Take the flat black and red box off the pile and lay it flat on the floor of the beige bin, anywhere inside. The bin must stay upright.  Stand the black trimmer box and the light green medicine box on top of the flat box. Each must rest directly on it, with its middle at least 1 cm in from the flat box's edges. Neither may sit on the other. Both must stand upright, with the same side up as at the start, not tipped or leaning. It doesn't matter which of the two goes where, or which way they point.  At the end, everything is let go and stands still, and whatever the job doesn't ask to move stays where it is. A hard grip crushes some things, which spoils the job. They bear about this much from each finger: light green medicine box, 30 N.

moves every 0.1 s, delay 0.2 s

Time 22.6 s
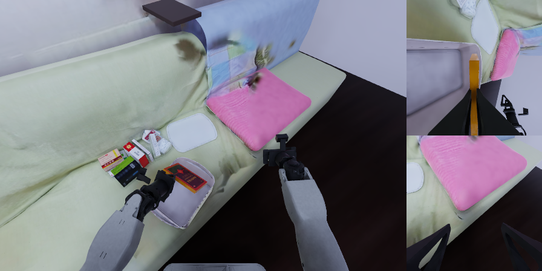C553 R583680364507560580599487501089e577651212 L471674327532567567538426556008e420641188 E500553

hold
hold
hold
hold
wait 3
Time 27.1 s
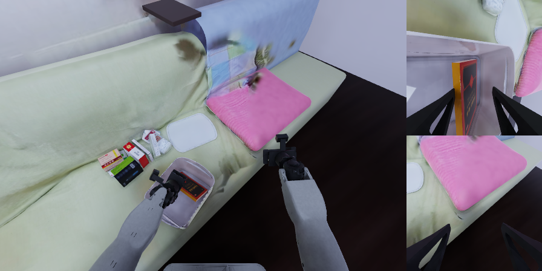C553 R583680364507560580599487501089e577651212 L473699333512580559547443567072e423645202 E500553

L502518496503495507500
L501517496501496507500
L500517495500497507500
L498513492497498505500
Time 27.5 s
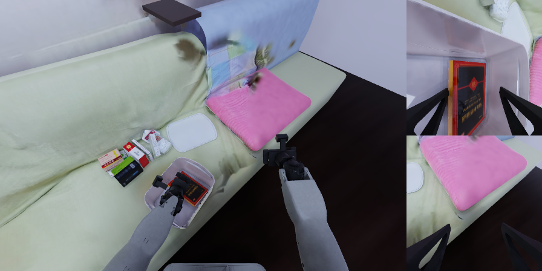C553 R583680364507560580599487501089e577651212 L473705331499578563548445569089e427646200 E500553

L495508490495499504500
L495501490494500504500
L493497489494501505500e502501496
L498482495498501503500e503502494
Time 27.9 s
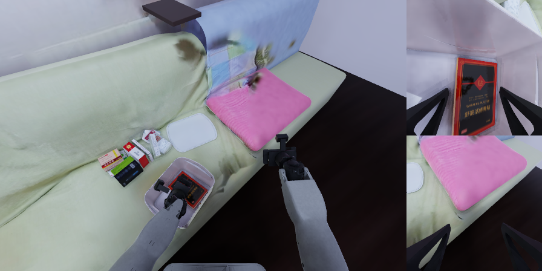C553 R583680364507560580599487501089e577651212 L471710327492581558549452573089e429646200 E500553

L503469500
L503453496498505501500
L502466498499506501500
L501453492496508502500e641510457
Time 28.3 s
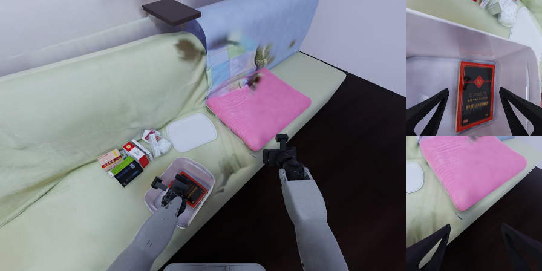C553 R583680364507560580599487501089e577651212 L470701327489582556551456574089e431646199 E500553

L499448485493515503500e648505466
L489436485491522506500e652499480
L469440492490530510500e608502497
L453449496488538513500e560504512
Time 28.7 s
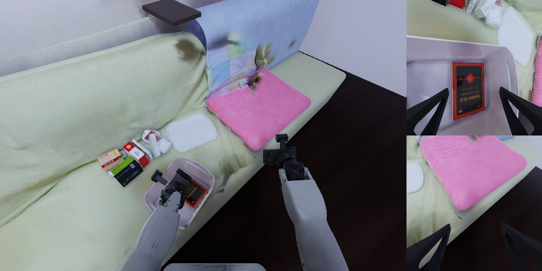C553 R583680364507560580599487501089e577651212 L472692328493582557558457569089e447649193 E500553

L441464501487543514500e484504523
L433479507487546516500e405494536
L426488516489546516500e346476549
L421494522490548517500e309450561
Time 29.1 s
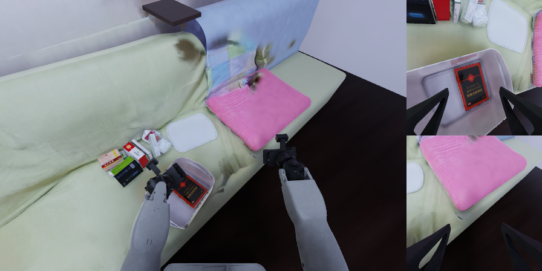C553 R583680364507560580599487501089e577651212 L465681329503586552577465553089e457650194 E500553

L416499525488553518500e286420576
L409501529487559519500e270388592
L395503533485564521500e263356608
L378505535484569524500e265329623
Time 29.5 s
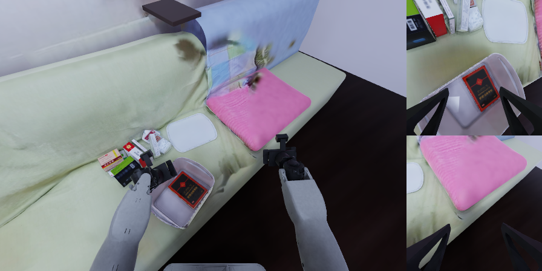C553 R583680364507560580599487501089e577651212 L458680333508587549589472535089e436648202 E500553

L361508536481573527500e274308632
L341511536479577530500e288296636
L317515536477580533500e305290636
L289519536476583537500e324289632
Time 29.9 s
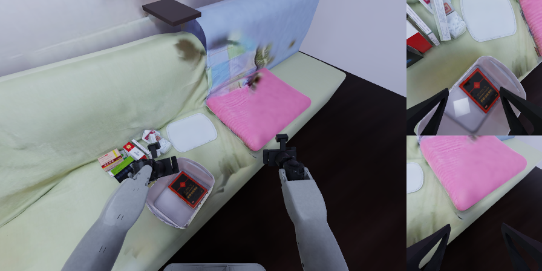C553 R583680364507560580599487501089e577651212 L463679341517586548596475511089e417642213 E500553

L278522529476575537500e340297615
Re500502500 L269526522476568537500e354307599
Re500504500 L261529517477562537500e367317585
L256530513477556537500e378326571
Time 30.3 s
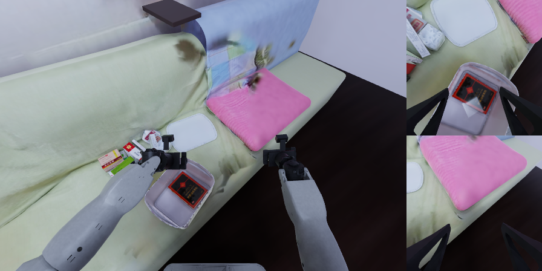C553 R583681364507560580599487501089e577651212 L472676347526586545597478486089e402632230 E500553

R500503500 L252529510477551536500e388334558
L250528508478546535500e398344547
L249527507479541534500e407355536
L251526505479537533500e415366527
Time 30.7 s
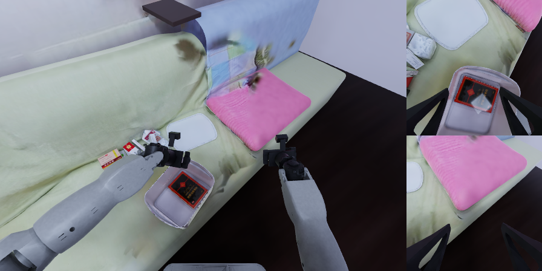C553 R584681364508560580599487501089e577651212 L474676349529587540594482470089e392620242 E500553

L256524504480533532500e424377518
L263522503482529530500e432388511
L272519502483526528500e439399504
L285515502484522526500e447411499
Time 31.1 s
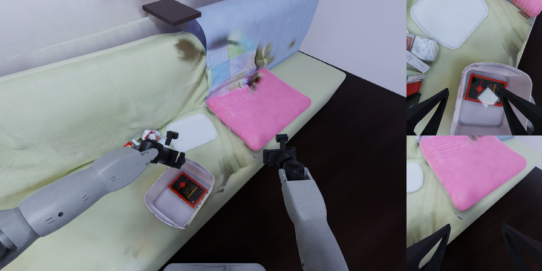C553 R583680364508560580599487501089e577651212 L467679350529590534590487459089e384607250 E500553

L290517503483525527500e458422503
L300519505482529528500e469433509
L320524501480524528500e482449514
L344529496477519527500e493465519
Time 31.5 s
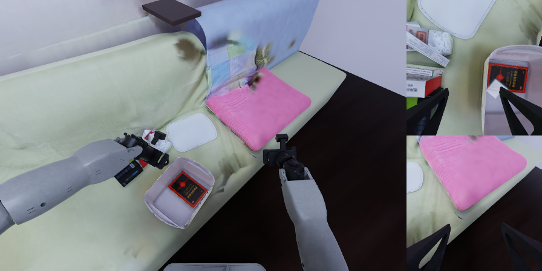C553 R583680364508560580599487501089e577651212 L447682352524593526584493447089e376594254 E500553

L374526493479513524500e500477518
L410520493483507519500e504487517
L451508499492502511500e504494511
L493500505
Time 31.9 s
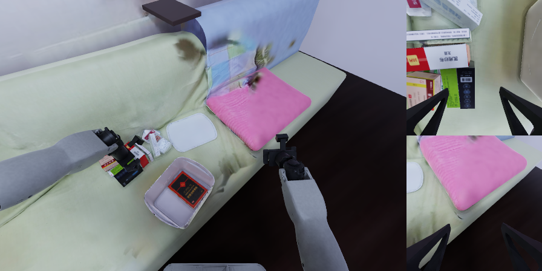C553 R583680364508560580599487501089e577651212 L410691350505600505574500433089e374585258 E500553

L511500502
L507503499
L503503498
L502503498
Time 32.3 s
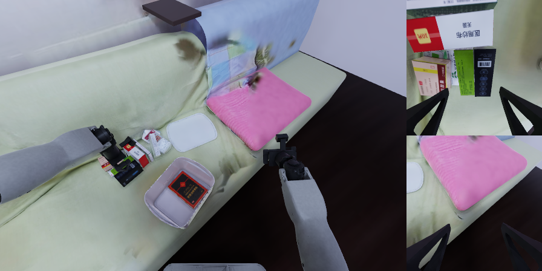C553 R583680364508560580599487501089e577651212 L403691350499600501574502432089e374583260 E500553

L501502499
L501502499
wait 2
L502514501499498500500
L503524502
L504528501499498501500
L504518499
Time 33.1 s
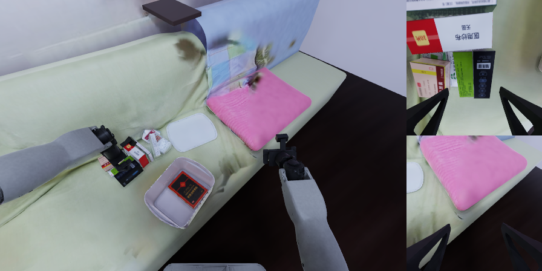C553 R583680364508560580599487501089e577651212 L404693351499600501574501433089e375584261 E500553

L502515499
L498514500
L497514501
L498513499
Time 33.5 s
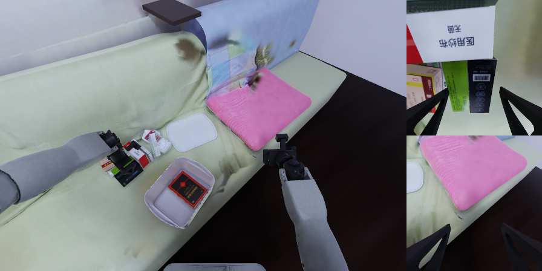C553 R583680364508560580599487501089e577651212 L406701351499600500575500434089e379589263 E500553

L501512499
L500510499
L499510499
L498510499
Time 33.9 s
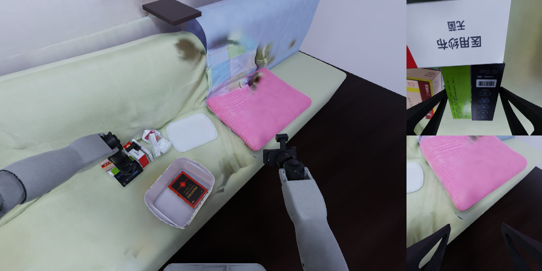C553 R583680364508560580599487501089e577651212 L405704351499600500575501434089e380590264 E500553

L498509499
L499506499
L499504499
L498503499
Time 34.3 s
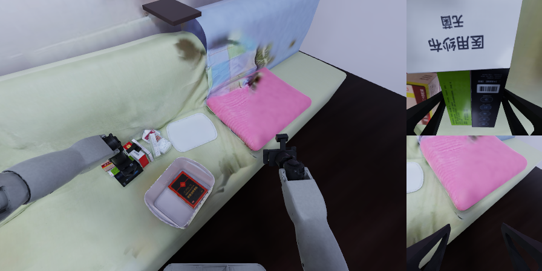C553 R583680364508560580599487501089e577651212 L405706351499600500575501434089e381592265 E500553

L498502499
L499502499
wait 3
L500501500500500500495
L500501500500500500495
L500501500500500500492
L500501500500500500492
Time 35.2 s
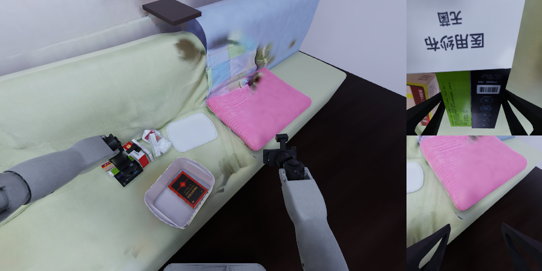C553 R583680364508560580599487501089e577651212 L405707351499600500575501434086e381592265 E500553

L500501500500500500492
L500501500500500499492
L500501500500500499492
L501501500500500500492
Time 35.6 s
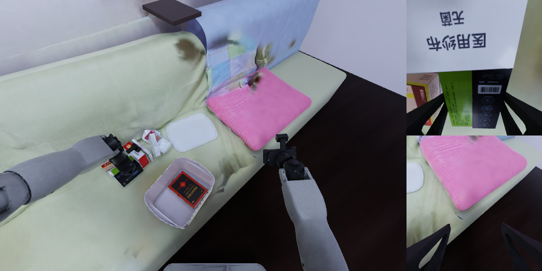C553 R583680364508560580599487501089e577651212 L405707352499600501575501434075e381592265 E500553

L501502500500500500492
L501502500500500500492
L501502500500500500495
L500502499500500500506
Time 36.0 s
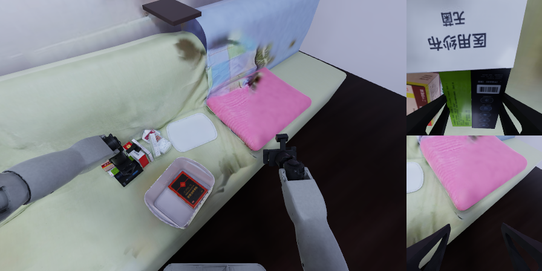C553 R583680364508560580599487501089e577651212 L405707352499600501575501434070e381592265 E500553

L500494499
L500486499
L498466499
L494450501
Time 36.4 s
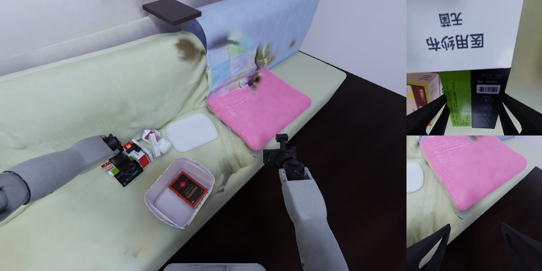C553 R583680364508560580599487501089e577651212 L405706351499600500575501434070e380591264 E500553

L492434506501501500500
L492428509502503500500
L502436507503513501500
L512447503503521501500
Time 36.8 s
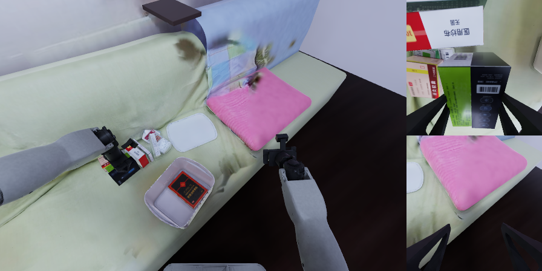C553 R583680364508560580599487501089e577651212 L405689348500600498574498433070e374582260 E500553

L532469497502525500500
L551485493502526499500
L559495491502528499500e507511507
L562498488501529498500e510517508
